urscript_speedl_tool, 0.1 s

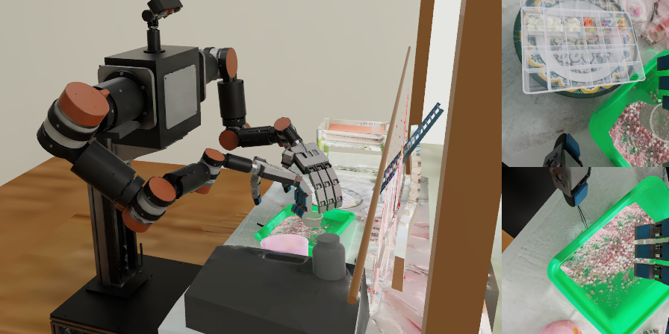R 68 777 1763, -24 97 -11, -95 -20 26, 98, tips -101 -47 145, -135 -163 144, -108 -181 141, -80 -198 138. L 183 799 1919, -4 97 24, 82 17 -55, 145, tips -104 36 147, -160 209 124, -127 221 126, -95 235 126. Camera 868, 0 34 94, 100 0 0

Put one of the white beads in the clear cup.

speedl(in_tool([-0.066, -0.108, -0.006, 0.62, 0.16, 0.07]), a=5) # right
rq_move(78) # right
set_thumb([0.000, 0.000, 0.000]) # right
set_index([0.000, 0.000, 0.000]) # right
set_middle([0.000, 0.000, 0.000]) # right
set_ring([0.000, 0.000, 0.000]) # right
speedl(in_tool([0.000, 0.000, 0.000, 0.00, 0.00, 0.00]), a=5) # left
rq_move(1) # left
set_thumb([0.000, 0.000, 0.000]) # left
set_index([0.000, 0.000, 0.000]) # left
set_middle([0.000, 0.000, 0.000]) # left
set_ring([0.000, 0.000, 0.000]) # left
